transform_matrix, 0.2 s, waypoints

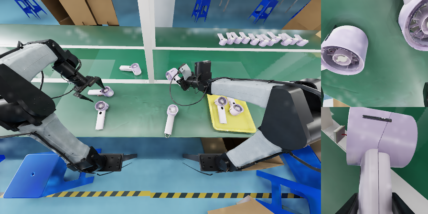R 475 -122 95, 66 45 -61, 66 -73 18, 30. L 352 377 105, -13 -29 -95, 90 -43 1, 97. Camera 52 12 550, 44 -1 -90, 0 -100 2
right matrix: 0.363 0.662 0.656 0.475 0.519 -0.728 0.447 -0.122 0.774 0.178 -0.608 0.095; gripper: 0.030
left matrix: 0.411 0.902 -0.131 0.352 0.854 -0.431 -0.290 0.377 -0.318 0.008 -0.948 0.105; gripper: 0.097

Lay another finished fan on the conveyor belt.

right matrix: 0.291 0.696 0.657 0.520 0.512 -0.693 0.508 -0.119 0.809 0.188 -0.557 0.104; gripper: 0.000
left matrix: 0.410 0.902 -0.132 0.352 0.854 -0.431 -0.291 0.377 -0.319 0.007 -0.948 0.105; gripper: 0.098
